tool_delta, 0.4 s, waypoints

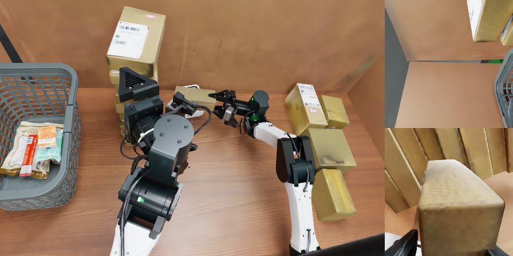R 166 759 604, -99 -6 11, 9 -93 35, 48. L -75 409 332, -51 0 86, -1 100 -1, 102. Camera 921, 11 84 53, 99 -13 0

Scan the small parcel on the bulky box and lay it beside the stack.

R549496489517509594456 L500500500500500500501
